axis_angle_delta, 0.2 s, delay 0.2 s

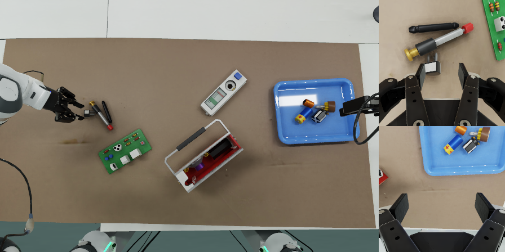R 537 -446 336, -6 2 -100, 1 -100 -2, 87. L 581 428 67, -20 -42 -89, -93 -21 31, 53. Camera 440 -9 867, 11 1 -99, 1 -100 0

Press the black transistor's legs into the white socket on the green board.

right gripper: 8.8
left position: 1.4 2.2 0.2; rotation: -0.71 -0.30 0.64 2.5; gripper: 5.3
